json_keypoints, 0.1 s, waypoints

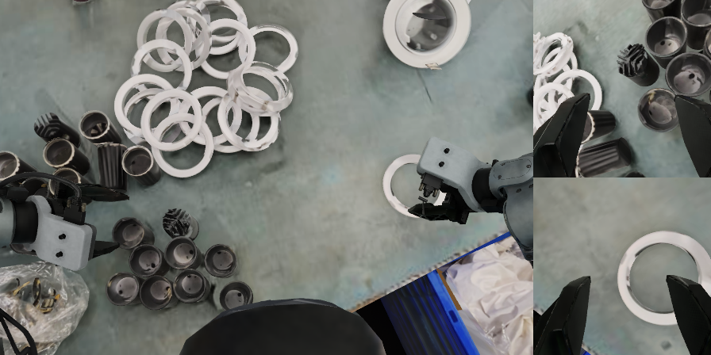R 252 -228 87, 19 44 -88, 83 -55 -10, 52. L 244 203 144, 6 -69 -72, -85 34 -40, 61. Camera 115 16 738, 27 -3 -96, -10 -99 0
{"right": {"points": [229.2, -281.1, 192.2, 221.6, -208.2, 90.5, 281.7, -248.2, 83.2]}, "left": {"points": [236.7, 286.3, 230.2, 209.4, 217.2, 127.6, 278.6, 189.7, 159.8]}}

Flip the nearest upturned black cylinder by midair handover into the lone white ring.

{"right": {"points": [237.8, -307.7, 213.9, 227.2, -216.3, 125.7, 294.7, -266.4, 107.6]}, "left": {"points": [255.6, 261.1, 231.2, 216.7, 213.5, 120.7, 276.4, 167.6, 148.6]}}
